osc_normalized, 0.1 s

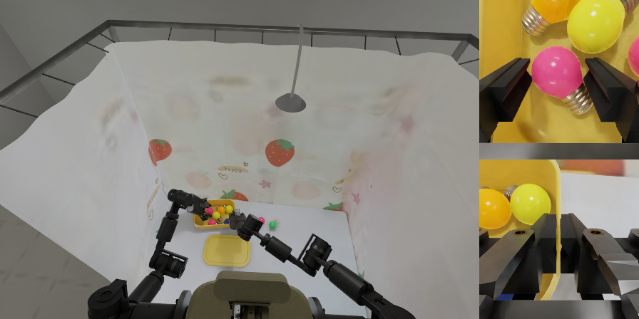R 575 81 44, 70 17 -70, 14 -99 -10, 2. L 588 233 34, 29 -35 -89, -96 -16 -25, 48. Camera -85 19 1225, 67 4 -74, 5 -100 0

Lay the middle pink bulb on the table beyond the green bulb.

[0.000, 0.000, 0.000, 0.000, 0.000, 0.000, 1.00, -0.002, -0.007, -0.003, 0.000, 0.000, 0.000, -0.10]
